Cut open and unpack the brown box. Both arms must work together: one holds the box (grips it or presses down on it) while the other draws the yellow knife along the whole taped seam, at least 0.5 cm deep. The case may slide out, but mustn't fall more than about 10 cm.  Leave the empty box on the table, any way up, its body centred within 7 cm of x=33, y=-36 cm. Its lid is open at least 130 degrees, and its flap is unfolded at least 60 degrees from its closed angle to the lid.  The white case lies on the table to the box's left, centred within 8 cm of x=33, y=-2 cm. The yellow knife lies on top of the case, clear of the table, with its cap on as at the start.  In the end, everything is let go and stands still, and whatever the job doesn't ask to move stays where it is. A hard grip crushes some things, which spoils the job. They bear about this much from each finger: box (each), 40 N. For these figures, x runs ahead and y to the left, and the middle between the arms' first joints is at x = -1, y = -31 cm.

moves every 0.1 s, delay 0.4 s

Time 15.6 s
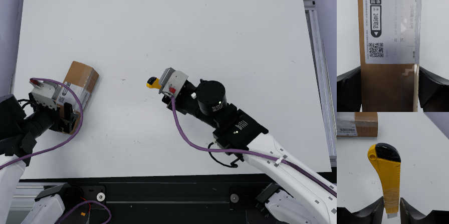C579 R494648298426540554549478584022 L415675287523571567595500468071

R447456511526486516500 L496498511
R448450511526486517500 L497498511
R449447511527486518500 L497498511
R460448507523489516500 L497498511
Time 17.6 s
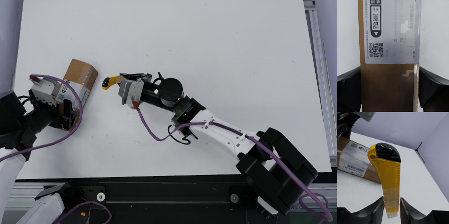C579 R460651306407506535529454584022 L414676290523570567595500469071

R494475498507498505500
R498487499504499503500
R501495500
R501498500
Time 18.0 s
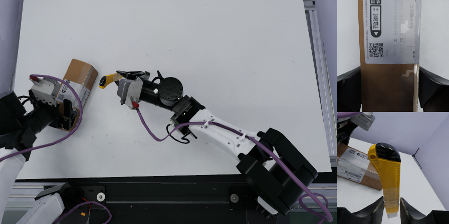C579 R459646306406501534529450582022 L414676290523570567595500469071

hold
hold
hold
R496500502499500500490 L500501500499500500525
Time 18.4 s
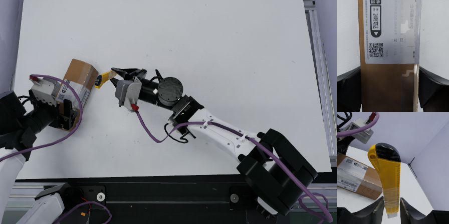C579 R457641306405495532530447580022 L414676290523570567595500468071

R490500504 L500502500499500500525
R485501505500500500490 L500502499499500500520
R481506506 L500506496
R481517506498501496490 L500494497495500499500
R483524508496502495490 L500479501494501498500
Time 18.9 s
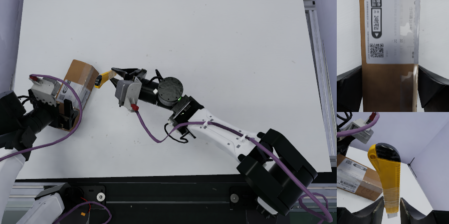C579 R457641306405495532530447579022 L414675291523570568595500468083

R488523508496502495490 L500478501494501497500
R489521509497502495490 L501483505488504493500
R488520509497502496490 L504494505481508488500
R489520508497502496490 L503502503479508488500
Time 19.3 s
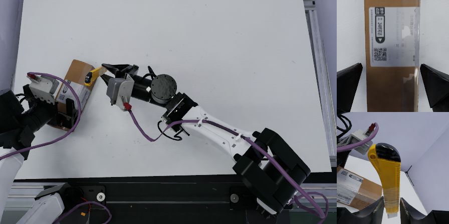C579 R451636306405491530530445578022 L414672293523568569595501468094

R487521507497502496490 L503507507478509487500
R487523507497502495490 L507512507477511485500
R489521508497503496490 L507513506479510486500
R488522509497503496490 L506520510479511485500
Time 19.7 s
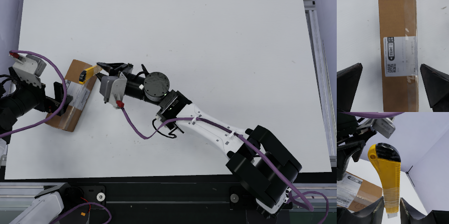C579 R448637308405491530530445578022 L413659302529567568593496464094

R487522509497503495490 L507524508477512484500
R489521509497502496490 L506521507480510486500
R488522508497502495490 L506533503481509487500
R487524508497502495490 L508541495481508488500
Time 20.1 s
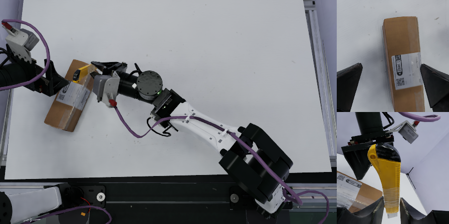C579 R444637308405491530529444578022 L412657312542571557588482457094

R489523508497502495490 L507535493485506490500
R487524507497502496490 L506532490488504493500
R487526507497502495490 L507526482490503495500
R484526509497503496490 L507522482492502496500
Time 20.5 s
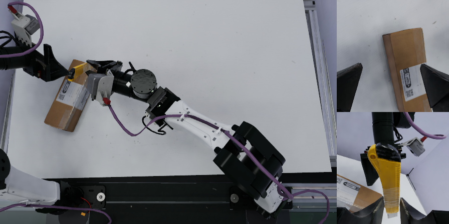C579 R440638310405491530529444577022 L411662321554572544582468452094

R483527509497502496490 L506525482492502496500
R485529509497502495490 L503531479489501498500
R486531509497502495490 L499535478487501501500
R491528508497503495490 L499533478487500501500
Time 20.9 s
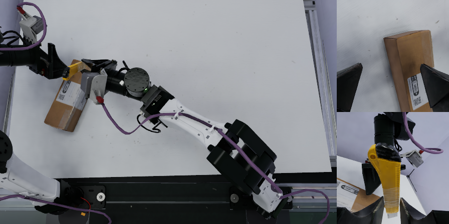C579 R436639311405491530529443577022 L412668323558571539579463451094

R494527506497503496490 L497536476486500502500
R497525504497502496490 L496536474485500503500
R497523504498502496490 L495536474485500504500
R497522505498502497490 L494535474485500504500
